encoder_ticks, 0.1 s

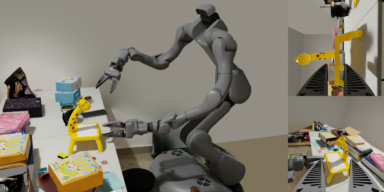R joints -39 -35 -7 -115 10 -36 48, 626 -73 272, 58 70 -41, 81 -54 23, 82. L joints 41 23 47 -72 54 20 29, 670 97 85, 98 -21 0, 0 0 -100, 50. Base. Camera 1028 1691 881, -33 -88 -34, -94 35 0
1603,1644,1966,745,2166,1641,2591,82,2519,2308,2580,1234,2664,2279,2382,50,0,0,2048

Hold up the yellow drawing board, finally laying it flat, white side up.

1603,1644,1966,745,2165,1641,2591,82,2519,2308,2580,1234,2665,2279,2381,50,4,0,2048
